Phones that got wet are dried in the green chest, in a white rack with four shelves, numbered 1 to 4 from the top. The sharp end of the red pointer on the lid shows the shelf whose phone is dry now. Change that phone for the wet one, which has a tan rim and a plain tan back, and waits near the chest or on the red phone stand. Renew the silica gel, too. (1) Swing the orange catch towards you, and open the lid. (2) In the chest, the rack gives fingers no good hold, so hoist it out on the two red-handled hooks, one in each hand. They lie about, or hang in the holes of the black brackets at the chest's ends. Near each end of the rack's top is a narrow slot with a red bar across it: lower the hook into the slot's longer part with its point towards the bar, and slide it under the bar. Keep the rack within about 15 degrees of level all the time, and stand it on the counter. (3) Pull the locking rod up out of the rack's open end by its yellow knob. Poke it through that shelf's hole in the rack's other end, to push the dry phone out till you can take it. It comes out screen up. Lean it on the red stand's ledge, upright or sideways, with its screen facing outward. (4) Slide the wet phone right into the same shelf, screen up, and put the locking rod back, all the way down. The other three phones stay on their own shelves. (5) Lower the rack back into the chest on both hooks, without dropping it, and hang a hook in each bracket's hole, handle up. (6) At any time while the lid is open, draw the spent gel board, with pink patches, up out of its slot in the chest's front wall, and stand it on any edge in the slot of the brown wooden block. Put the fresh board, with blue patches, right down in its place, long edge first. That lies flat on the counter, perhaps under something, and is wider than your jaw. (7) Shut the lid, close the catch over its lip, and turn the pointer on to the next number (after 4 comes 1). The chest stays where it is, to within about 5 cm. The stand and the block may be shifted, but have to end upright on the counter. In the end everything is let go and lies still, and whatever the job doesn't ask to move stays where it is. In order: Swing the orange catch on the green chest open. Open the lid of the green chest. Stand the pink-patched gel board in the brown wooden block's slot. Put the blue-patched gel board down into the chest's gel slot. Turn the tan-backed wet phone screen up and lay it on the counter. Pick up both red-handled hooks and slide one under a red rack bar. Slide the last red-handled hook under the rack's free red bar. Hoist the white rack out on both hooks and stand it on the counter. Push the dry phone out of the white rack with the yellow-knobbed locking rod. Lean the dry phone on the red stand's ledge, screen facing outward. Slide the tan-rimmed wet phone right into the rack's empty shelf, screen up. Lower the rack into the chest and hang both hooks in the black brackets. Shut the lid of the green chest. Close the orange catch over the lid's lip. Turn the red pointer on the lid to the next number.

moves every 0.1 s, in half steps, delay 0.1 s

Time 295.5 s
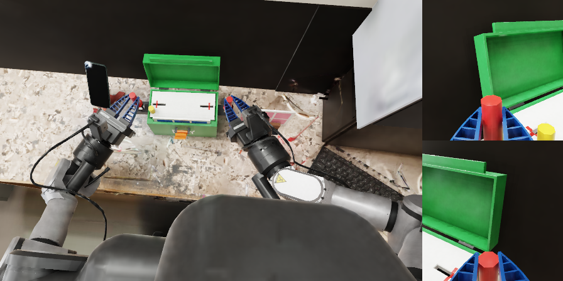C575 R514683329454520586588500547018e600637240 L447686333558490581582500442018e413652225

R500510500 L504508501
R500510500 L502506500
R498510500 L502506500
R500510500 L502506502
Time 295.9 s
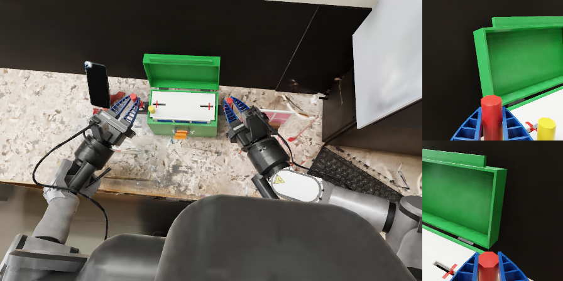C575 R514684329454520586588500547018e599638239 L447688333558490581582500442018e414652226

R500508500 L504506501
R500508500 L504506501
R498508500 L504508499
R498508500 L502506500
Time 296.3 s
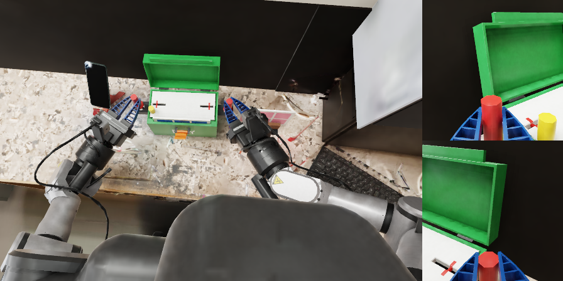C575 R514686329454520587588500547018e599638239 L447690333558490581582500442018e414653227

R500510500 L502506502
R500510500 L502506502
R500510500 L504506501
R498508498 L504506499
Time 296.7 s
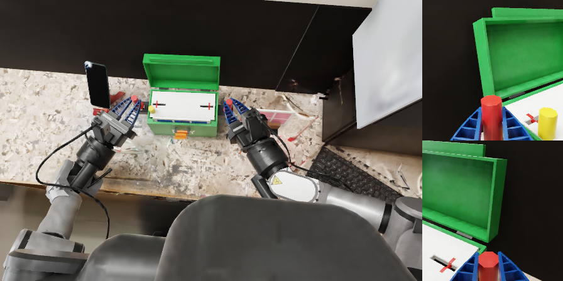C575 R514687329454520587588500547018e598639239 L447691333558490581582500442018e415653229

R500508498 L504506499
R500506498 L502504502
hold
hold
